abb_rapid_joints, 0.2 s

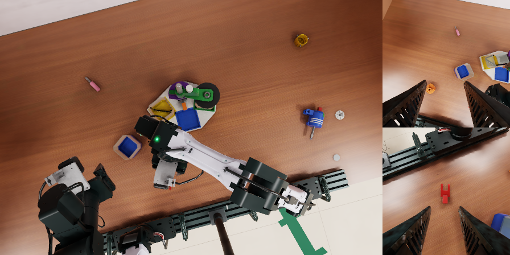R joints 49 130 100 -72 -37 -109, 182 113 61, -54 27 -80, 44 90 1, 51. L joints 10 56 57 -57 -2 -1, 243 299 215, 56 12 -82, 21 -98 0, 69. Camera 263 22 888, 4 -1 -100, -26 -97 0
T_ROB_R: MoveAbsJ [48.9,130.1,100.5,-71.6,-36.9,-109.1], vmax, fine, tool0;
T_ROB_R: g_MoveTo 51.4;
T_ROB_L: MoveAbsJ [9.8,55.6,56.7,-57.1,-2.3,-1.4], vmax, fine, tool0;
T_ROB_L: g_MoveTo 69.4;

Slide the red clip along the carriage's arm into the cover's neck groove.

T_ROB_R: MoveAbsJ [50.2,130.7,97.0,-66.0,-37.2,-107.1], vmax, fine, tool0;
T_ROB_R: g_MoveTo 38.8;
T_ROB_L: g_MoveTo 68.6;
